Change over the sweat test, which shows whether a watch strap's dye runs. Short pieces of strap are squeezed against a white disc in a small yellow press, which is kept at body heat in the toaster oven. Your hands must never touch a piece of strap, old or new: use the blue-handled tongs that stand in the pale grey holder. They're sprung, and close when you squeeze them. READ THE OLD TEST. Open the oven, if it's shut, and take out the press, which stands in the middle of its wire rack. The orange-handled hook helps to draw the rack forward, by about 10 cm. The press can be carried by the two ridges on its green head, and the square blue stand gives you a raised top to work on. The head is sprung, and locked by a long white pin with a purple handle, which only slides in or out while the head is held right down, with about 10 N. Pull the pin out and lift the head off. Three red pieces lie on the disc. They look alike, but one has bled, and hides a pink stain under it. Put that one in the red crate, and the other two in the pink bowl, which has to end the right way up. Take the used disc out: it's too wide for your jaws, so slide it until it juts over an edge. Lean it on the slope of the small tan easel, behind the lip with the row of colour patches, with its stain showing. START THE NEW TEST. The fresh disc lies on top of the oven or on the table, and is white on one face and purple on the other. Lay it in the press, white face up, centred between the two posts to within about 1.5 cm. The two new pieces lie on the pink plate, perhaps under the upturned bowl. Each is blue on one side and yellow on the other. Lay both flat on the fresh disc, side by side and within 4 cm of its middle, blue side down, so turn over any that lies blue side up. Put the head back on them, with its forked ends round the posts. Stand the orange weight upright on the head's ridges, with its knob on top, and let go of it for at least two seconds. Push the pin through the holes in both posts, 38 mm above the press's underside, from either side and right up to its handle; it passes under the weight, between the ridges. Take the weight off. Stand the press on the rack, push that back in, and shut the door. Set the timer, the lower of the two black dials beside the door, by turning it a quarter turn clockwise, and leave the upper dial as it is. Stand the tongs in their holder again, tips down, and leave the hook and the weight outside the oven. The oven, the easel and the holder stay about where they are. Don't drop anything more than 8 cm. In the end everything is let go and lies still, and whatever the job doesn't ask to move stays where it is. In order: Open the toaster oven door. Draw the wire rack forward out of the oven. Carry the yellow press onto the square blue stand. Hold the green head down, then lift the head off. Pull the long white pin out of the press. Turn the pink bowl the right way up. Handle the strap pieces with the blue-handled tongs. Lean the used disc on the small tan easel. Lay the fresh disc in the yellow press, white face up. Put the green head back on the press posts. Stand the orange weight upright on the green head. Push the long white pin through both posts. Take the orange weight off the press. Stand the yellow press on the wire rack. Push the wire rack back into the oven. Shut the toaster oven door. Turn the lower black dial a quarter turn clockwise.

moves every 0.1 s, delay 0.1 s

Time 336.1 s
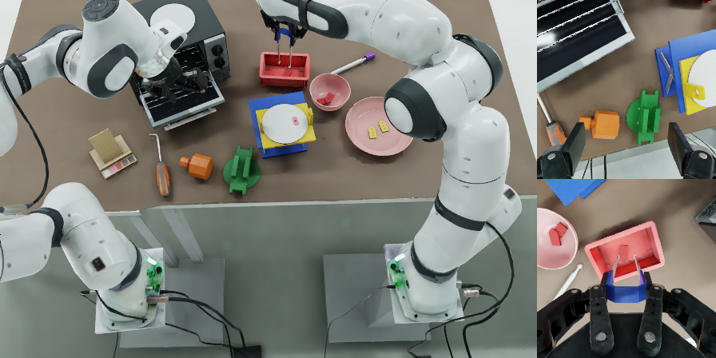C565 R512751476499600501408499540044e579671376 L454737415529595512596472493077e363668311

R508463494499516499500 L530506490514515507500
R508469495499515499500 L526506492512513506500
R511467494499518499500 L531508491513515508500
R513466492499522499500 L534510492514516510500
R516463490499526499500 L539512492516518512500
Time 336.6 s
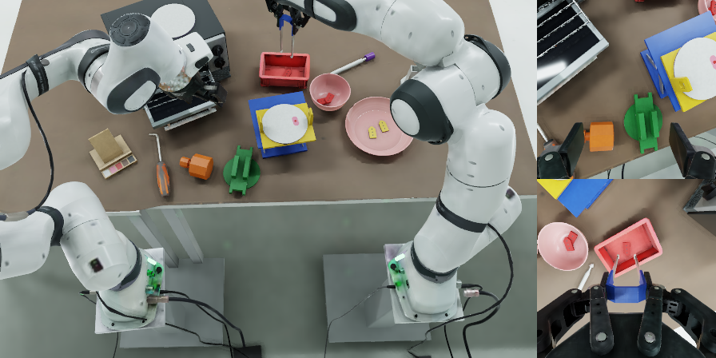C565 R514737474499600501418499558044e582668373 L466736412523594525595484472078e365666312

R517461487499527499500 L543514491516519514500
R519462484499527499500 L544517491516520515500
R520463482499527499500 L544518492515520516500e542480509
R521466479499528499500 L544519492515519517500e546480509
R523469478499528499500 L544520494515519517500
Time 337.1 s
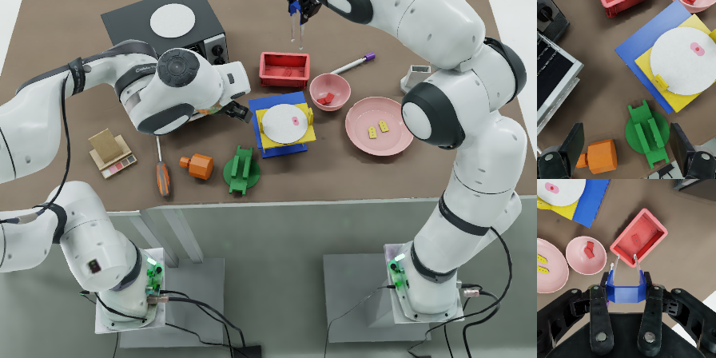C565 R520723470499600501440499580044e585664369 L479739408516591538587505451078e372662315

R526473476499528499500 L543520496514518518500
R528477473499528499500 L543521497514517519500
R532483470499528499500 L543524498513516519500
R534486468499527499500 L544526497513516519500
R537491466499527499500 L542529497512515520500
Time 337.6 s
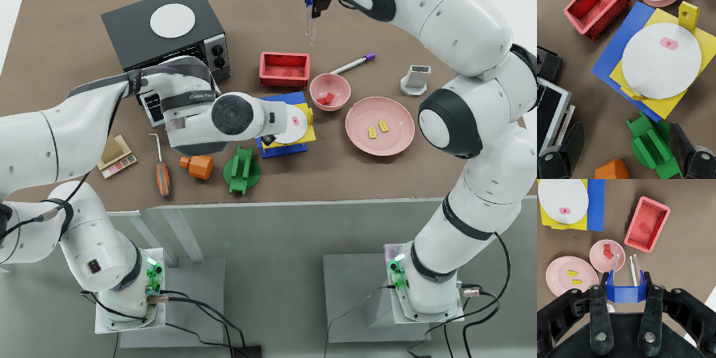C565 R528712464499600501473499596044e591660362 L493744404506585552569534436078e386657319

R539494465499527498500 L539531497511515521500
R540499464499528498500 L536534498511514522500
R541502464499528498500 L534536498510513523500
R542507465500527497500 L532540498510513523500
R544511466500527497500 L530543498509512523500
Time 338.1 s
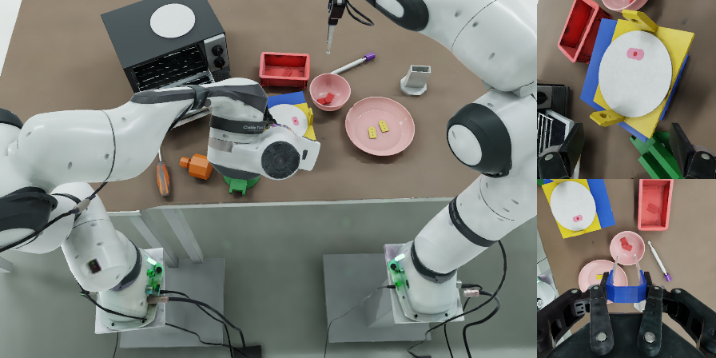C565 R541708452498600499512501599044e600656350 L506754402496576565540561432078e406655326

R543516468501527497500 L528546498509512524500
R543519470501527498500 L525548497508512524500
R541524472502528498500 L520537497505508517500
R540527473503528498500 L514526497502505511500
R538531474503527498500 L508515499501502506500
